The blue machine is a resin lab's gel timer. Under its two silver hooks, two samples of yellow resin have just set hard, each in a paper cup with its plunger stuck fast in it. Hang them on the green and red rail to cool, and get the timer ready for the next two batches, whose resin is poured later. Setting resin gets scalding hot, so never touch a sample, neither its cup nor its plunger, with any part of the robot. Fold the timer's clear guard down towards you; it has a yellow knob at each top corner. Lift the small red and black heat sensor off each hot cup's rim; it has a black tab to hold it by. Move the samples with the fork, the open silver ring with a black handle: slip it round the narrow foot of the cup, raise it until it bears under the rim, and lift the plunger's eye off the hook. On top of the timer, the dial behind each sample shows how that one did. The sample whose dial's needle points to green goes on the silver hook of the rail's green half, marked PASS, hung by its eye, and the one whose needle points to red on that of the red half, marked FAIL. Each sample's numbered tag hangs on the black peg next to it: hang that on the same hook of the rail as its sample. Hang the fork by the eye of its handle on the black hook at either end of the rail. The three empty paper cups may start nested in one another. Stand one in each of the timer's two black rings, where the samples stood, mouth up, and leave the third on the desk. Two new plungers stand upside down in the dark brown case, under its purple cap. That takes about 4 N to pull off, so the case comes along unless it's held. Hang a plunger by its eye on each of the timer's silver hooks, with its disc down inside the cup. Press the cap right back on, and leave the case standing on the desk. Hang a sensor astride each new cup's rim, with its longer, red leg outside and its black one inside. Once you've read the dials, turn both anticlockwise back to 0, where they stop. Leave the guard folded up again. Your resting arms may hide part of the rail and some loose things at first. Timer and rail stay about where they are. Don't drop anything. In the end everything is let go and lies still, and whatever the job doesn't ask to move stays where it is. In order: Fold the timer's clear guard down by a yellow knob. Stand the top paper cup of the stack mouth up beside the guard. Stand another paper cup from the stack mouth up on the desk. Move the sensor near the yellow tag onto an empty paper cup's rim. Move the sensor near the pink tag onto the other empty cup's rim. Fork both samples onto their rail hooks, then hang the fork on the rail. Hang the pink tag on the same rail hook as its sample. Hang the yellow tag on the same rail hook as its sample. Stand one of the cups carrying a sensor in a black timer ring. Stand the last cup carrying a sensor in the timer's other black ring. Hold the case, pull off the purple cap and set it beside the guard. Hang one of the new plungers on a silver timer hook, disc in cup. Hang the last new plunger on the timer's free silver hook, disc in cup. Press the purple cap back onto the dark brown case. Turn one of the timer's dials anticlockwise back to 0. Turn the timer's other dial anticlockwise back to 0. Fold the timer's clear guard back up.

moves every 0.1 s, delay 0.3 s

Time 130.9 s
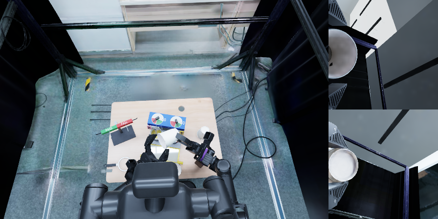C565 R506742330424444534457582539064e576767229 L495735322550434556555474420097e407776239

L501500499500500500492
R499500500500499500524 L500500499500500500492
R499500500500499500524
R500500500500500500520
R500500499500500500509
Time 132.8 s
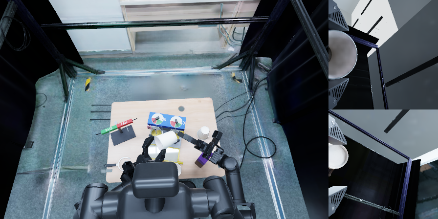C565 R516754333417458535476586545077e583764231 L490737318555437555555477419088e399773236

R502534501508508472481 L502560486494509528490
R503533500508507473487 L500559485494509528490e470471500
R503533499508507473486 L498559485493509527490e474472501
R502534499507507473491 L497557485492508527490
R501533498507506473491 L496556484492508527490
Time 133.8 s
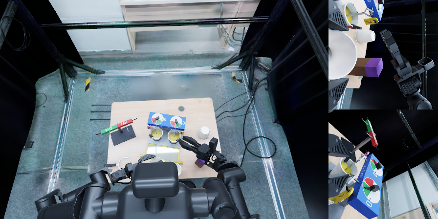C565 R521792336426533558567543561034e585755215 L489800302589530534535501406088e367747240

R498524497504502480500 L500534496497502507490
R496518496502501487500 L501524500
R498508499502501493500e497502501 L500512500
R496502499 L500504501
R498499500 Le502503496
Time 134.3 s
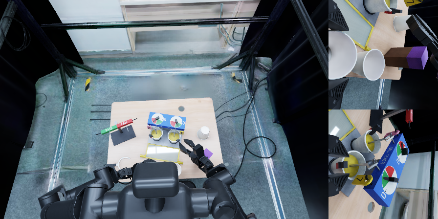C565 R523807336451555567582503557032e586753213 L487822297579557522527500404088e369749243

Le502503496
hold
hold
hold
hold
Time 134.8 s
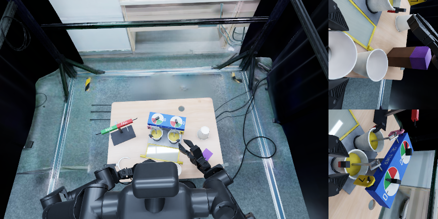C565 R523808336453556568582500557032e586753213 L487824297579557522527500404088e370751242

hold
hold
L500500500500500500518
L500500500500500500518
L500500500500500500516
L500500500500500500508
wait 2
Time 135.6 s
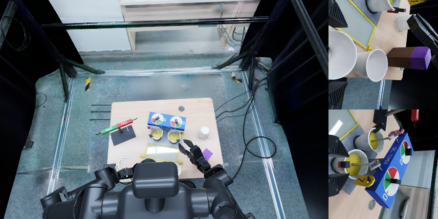C565 R522808336453556568582500557032e586753213 L487824297579557522527500404101e370751242

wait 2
L493487498
L487474496
L479464509501498499481
L476460520500497497481
L481478544501494496460
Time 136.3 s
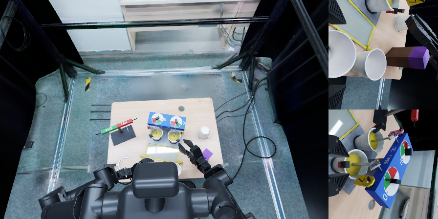C565 R522808336453556568582500557032e586753213 L485821296579557522527499404106e368749242

L488498561502491494460
L486504569503488493460
L480502569504487494466
L476499566505487494474
L475497564506486494485e517522500
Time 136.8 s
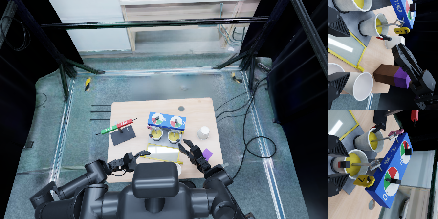C565 R522808336453556568582500557032e586753213 L477811314581550530537497407063e365744245

L478497549504489496493e514518499
L484497534503492497500
L491498517502496498500
L497499506
hold
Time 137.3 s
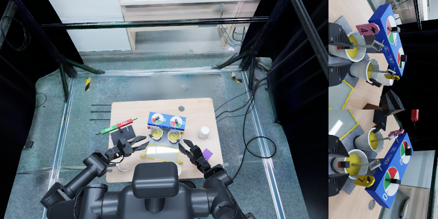C565 R522808336453556568582500557032e586753213 L467810343577539550555499416032e372753246

hold
hold
R497505504 L505503504
R494510508 L510507507500499500500
R493513511 L513510508
R492513512500501500500 L512510509
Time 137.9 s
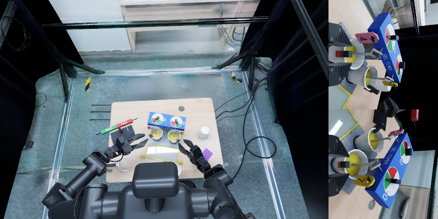C565 R522808336453556568582500557032e585754214 L466810346576537553557500418032e373755246

R493512511 L511509508500499501500
R493512510 L511509507
R497507507500501500477 L507505504500499500477
R499503503500501500477 L502502502500499500477
R501501501500500500483 L500501500500500500483
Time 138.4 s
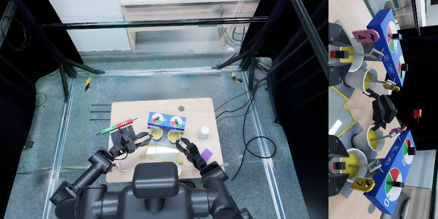C565 R518814341453556568582500557032e583759218 L471814350575538554558500418032e378760249

R501502500500500500494 L500501500500500500494
R501501500500500500494 L500501500500500500494
R501501500500500499494 L500501500500500500494
R501501500
R501501500
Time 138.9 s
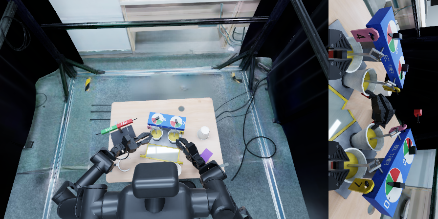C565 R517815342453555569583500556015e582760220 L472814351575537554558500419016e380761250

R502502500
R502502500
R501501500
R501501499
R501501499
R501501499
R501501499
R503492497 L498491498
R504482496 L496482496
R507474491 L488473492
R510472486 L482472488
R510482466500499501490 L487484467501506499490
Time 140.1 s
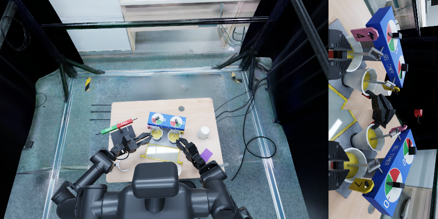C565 R518813341454556568583500556015e583758218 L472813350575538554558499419016e378760249

R508492449500498502490 L495493448501511496490
R503507436498496501490 L502505437499515496490
R499512434498495501490 L506508437500516497490
R498512433498493500490 L505506437500516500490e492487486
R500511432497492498490 L502503435499517502490e488481489
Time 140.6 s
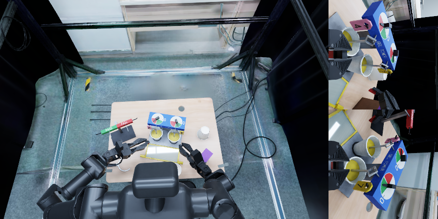C565 R521803327451554569581500558015e587745206 L468805334582534546549499413016e369750243

R500505434496491497490 L499495439500516504490
R500502437496491497490 L497493441500516507490
R500508457497494497490 L500500459500511505490
R499516475498497498490 L503508477500506502490
R499510491 L503507490
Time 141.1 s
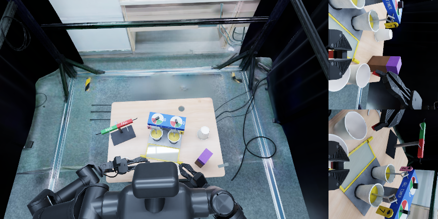C565 R520805293442556560572500570015e591721193 L469806299591539517519499402016e363741239

R500504498 L501501497
hold
hold
hold
R499506501 L502504500
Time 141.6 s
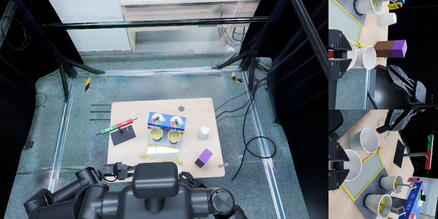C565 R520809287442558557570500571015e591716193 L470808293590541512514500401016e362738239

R498512502 L503511500500500501490
R497514503 L504514501
R497514504 L504513502
R497513504 L504513502
R498513504 L504512501
R499508502 L502507501
R500503501 L501502501
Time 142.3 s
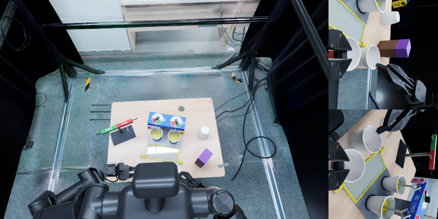C565 R518814288442558557570500572015e591721194 L471814293590542512514500401016e364742237

hold
hold
hold
R500500501500500500521 L500499501500500500521
R500500500500499500521 L500499501500500500521
R500500500500499500518 L500499500500500500518
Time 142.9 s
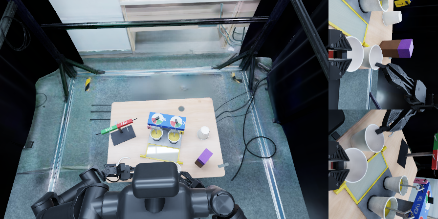C565 R518817288442558557570500572015e590724194 L472817294590542512514500401016e366745237

R500500500500500500508 L500499500500500500507
hold
hold
hold
hold
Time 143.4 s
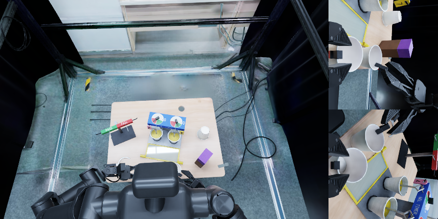C565 R518817289441558557569500572035e591723194 L472816294590541512514500401035e366744237

R506492495 L489494499
R512484489 L478487498
R505488495500500500540 L461497503501502500506
R494497504500500500540 L449508507501503500506
R488501511500500501540 L439520513501503501509
R488502513501500501540 L437522515502504501507
R492500508501500501532 L437523518501501503508
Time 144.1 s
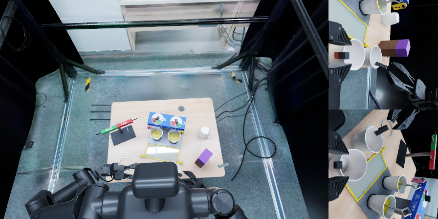C565 R519814287442558557570500572062e591719193 L459814294591540510511500401039e363740239

R497500503500500500522 L437521518500500505505
R500501500500500499510 L437518517500500507500
L437517518500498508500
L438515517499497509500
L440515516499497509500
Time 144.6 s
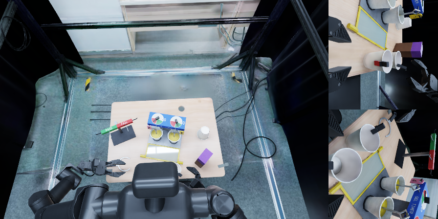C565 R516814290441558557570500572106e591723194 L427824300589545505506500400048e365744242

L454510513500498507500e507511509
L467507511500498506500
L484503506
L495501503
hold
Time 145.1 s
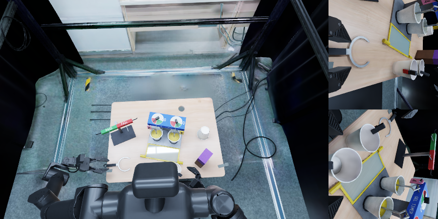C565 R516814290441557557570500572106e591723194 L403830305582556507508500400048e367747246

hold
L508508500
L514517501
L518522501
L517522502
L511518502
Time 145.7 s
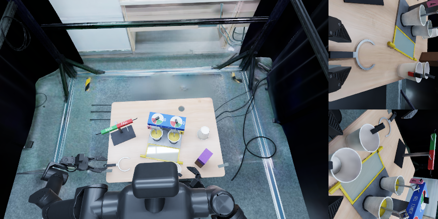C565 R516814290441557557570500572106e590724194 L401833306581558507509500400048e369749248

L506514502
L502507501500500500460
L501503500500500499460
L500501500500500500461
L501501501500500500479
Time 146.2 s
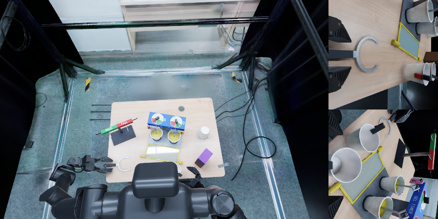C565 R516814290441557557570500572106e590724194 L407842307581558508509500400044e375756251

L500500499500500500485
L500500499499500500485
L500500499499500500485
hold
hold
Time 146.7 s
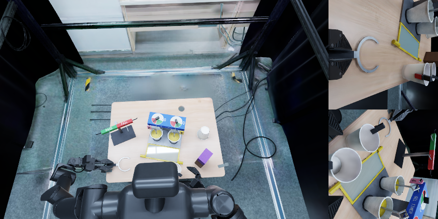C565 R516814290441557557570500572106e590724194 L407842307581558508509500400016e375757251

hold
L503488501500499500490
L506476502
L529478508503493498490
L552487515504487497490
L565492511503484496490
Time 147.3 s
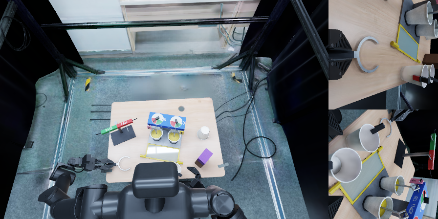C565 R516814290441557557570500572106e590724194 L408839308581558509511499401016e373754249

L564491512503481496490
L560492505500477497490
L555491500498475499490
L547492494497474499490
L542492492496473499490e512506467
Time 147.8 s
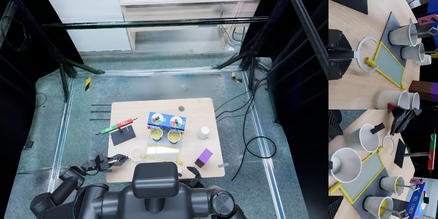C565 R516814290441557557570500572106e590724194 L432834317576554537542505409016e367745237

L541497497495474499490e524522466
L543498506496476499490
L533502515498486499490
L524504519499495499490
L508504515
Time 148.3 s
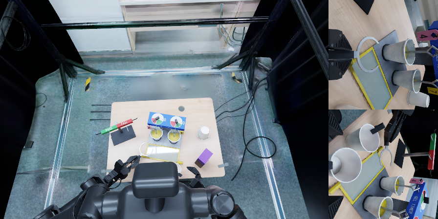C565 R516814290441557557570500572106e590724194 L452833318549558565580501439016e371747224

L503500506
hold
hold
hold
L504503510
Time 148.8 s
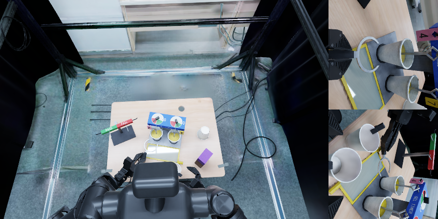C565 R516814290441557557570500572106e590724194 L460834322543559568584499446016e380757223

L509506518
L513504523
L514503523
L515501524
L515500524
L514499522
L513499520
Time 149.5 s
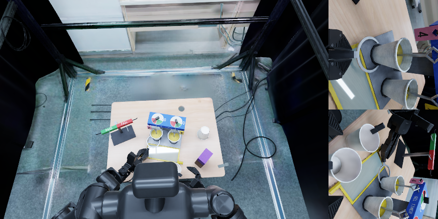C565 R516814290441557557570500572106e590724194 L465837331543559568585500447016e385763227

L508499511
L503499504
L501488499501500499490
L501474499502500498490
L499464500504500498490
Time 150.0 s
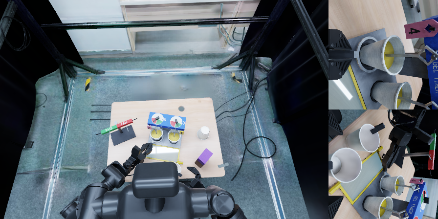C565 R516814290441557557570500572106e590724194 L470837340543559568585500447016e390768233

L499463500505500498490
L500470500503501498490
L499478500
L499482500e499498494
L500483500e500499493
